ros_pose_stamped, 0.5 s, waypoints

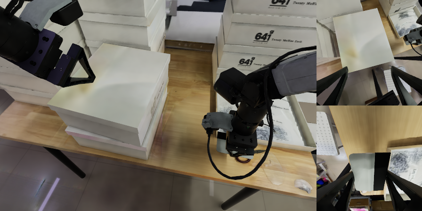R 274 -135 87, -2 -4 -100, 97 -23 -1, 71. L 283 255 350, 47 -24 -85, -47 -88 0, 98. Camera 25 63 553, 64 6 -77, 6 -100 -3
right_pose: {position: {x: 0.2736, y: -0.1354, z: 0.0868}, orientation: {x: 0.784, y: 0.621, z: -0.020, w: 0.007}}
right_gripper: {position: 0.0709}
left_pose: {position: {x: 0.2826, y: 0.2555, z: 0.3505}, orientation: {x: 0.934, y: -0.233, z: 0.265, w: 0.064}}
left_gripper: {position: 0.0977}

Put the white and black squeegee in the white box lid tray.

right_pose: {position: {x: 0.3650, y: -0.1676, z: 0.0942}, orientation: {x: 0.953, y: 0.302, z: 0.001, w: 0.000}}
right_gripper: {position: 0.0305}
left_pose: {position: {x: 0.2827, y: 0.2554, z: 0.3505}, orientation: {x: 0.934, y: -0.232, z: 0.265, w: 0.064}}
left_gripper: {position: 0.0978}
